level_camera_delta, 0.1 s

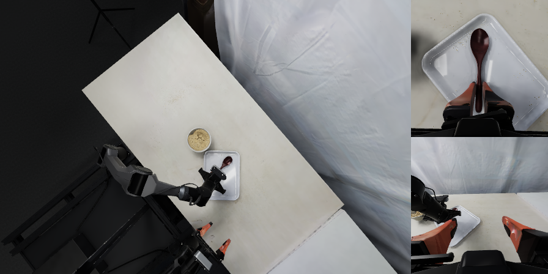R 53 768 -379, 72 24 66, 67 2 -74, 100. L 50 922 -151, 29 92 25, 74 -5 -67, 11. Camera 942, 0 100 5, 100 0 0

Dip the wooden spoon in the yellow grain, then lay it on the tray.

R500500500 L505496494500502497489
